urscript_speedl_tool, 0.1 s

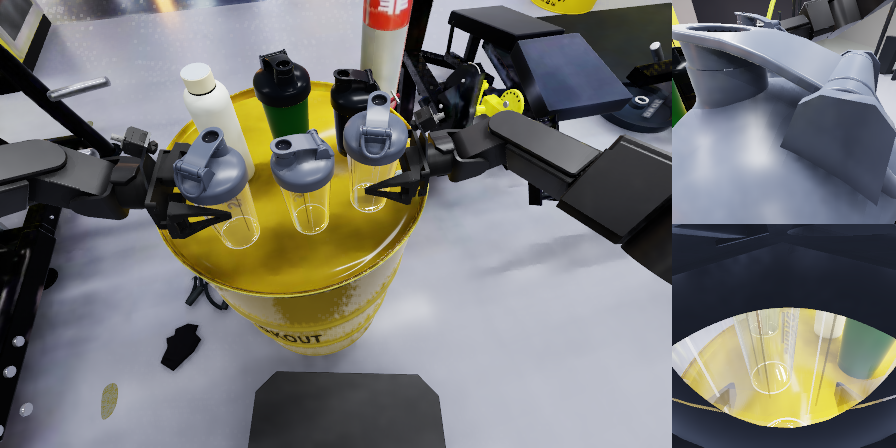R 53 396 341, -98 15 -10, -10 0 99, 77. L -169 360 272, 98 19 10, 10 0 -100, 83. Base. Camera 501, -1 86 51, 100 1 0

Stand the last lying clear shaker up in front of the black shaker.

speedl(in_tool([0.012, 0.007, -0.005, -0.01, 0.02, -0.02]), a=5) # right
rq_move(70) # right
speedl(in_tool([-0.004, -0.006, -0.003, -0.02, 0.02, -0.06]), a=5) # left
rq_move(57) # left
set_base([0.000, 0.000, 0.00])
